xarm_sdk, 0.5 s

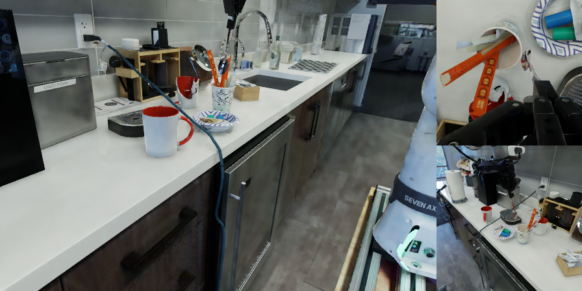R 577 -184 313, 18 -10 -98, -15 98 -12, 3. Camera 81 644 338, 48 -78 -40, -83 -55 6
arm.set_servo_cartesian([577.4, -183.7, 312.7, -172.8, 9.4, -169.9])
arm.set_gripper_position(25)

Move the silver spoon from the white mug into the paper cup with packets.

arm.set_servo_cartesian([589.5, -204.2, 313.2, -171.9, 6.9, -166.2])
arm.set_gripper_position(0)
